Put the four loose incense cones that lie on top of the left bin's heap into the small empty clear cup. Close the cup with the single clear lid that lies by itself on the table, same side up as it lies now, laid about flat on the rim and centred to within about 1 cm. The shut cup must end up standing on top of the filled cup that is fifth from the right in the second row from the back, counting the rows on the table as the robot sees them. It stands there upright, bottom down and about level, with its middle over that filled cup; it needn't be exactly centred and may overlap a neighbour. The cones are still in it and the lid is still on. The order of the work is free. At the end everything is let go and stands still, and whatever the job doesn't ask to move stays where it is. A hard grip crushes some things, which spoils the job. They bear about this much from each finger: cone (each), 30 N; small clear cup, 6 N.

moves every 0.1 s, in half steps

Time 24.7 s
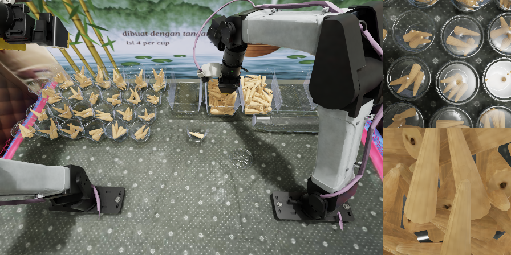C559 R529621362503599511514488598013 L414563341499586551600501500094

R501456498
R487436473499500502500
R475430441497500503500
R467452412493500504500
R457462402494500508500
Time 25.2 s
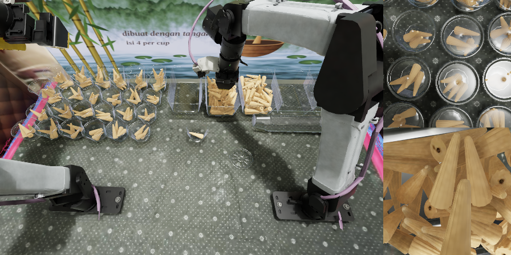C559 R524612357501599513513487598013 L414563341499586551600501500094

R459482402494500508500
R460496405492504509500
R458500412495504510500
R453496416496504514500
R451492417498504515500
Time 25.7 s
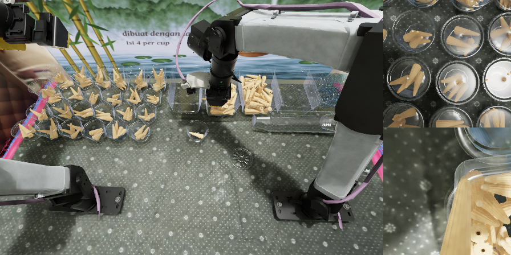C559 R517612341500600509511491599013 L414563341499586551600501500094

R450490419498506515500
R452492419498506515500
R456512424495506510500
R462528432491506505500
R471530448490506503500
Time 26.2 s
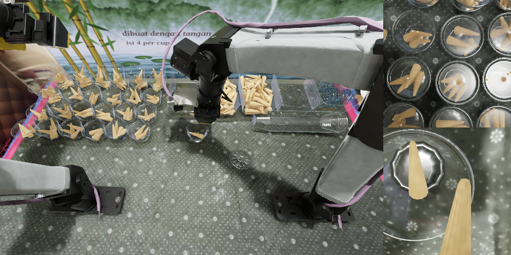C559 R507614325495600508511492599013 L414563341499586551600501500094

R484540467489506497500
R494550481488506493500
R502556487486506490500
R502552487486504490500
R502538487489502493500
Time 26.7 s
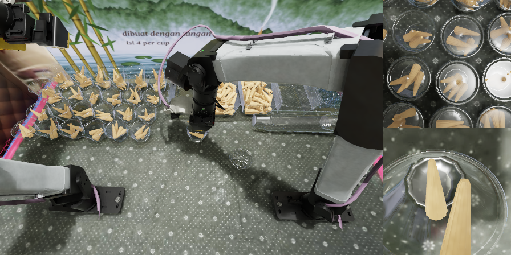C559 R505621324499600504513496599013 L414563341499586551600501500094

R501530489490502495500
R501526489493502496500
R501528489493502496500
R499528490493502496500
R501530489490500495500
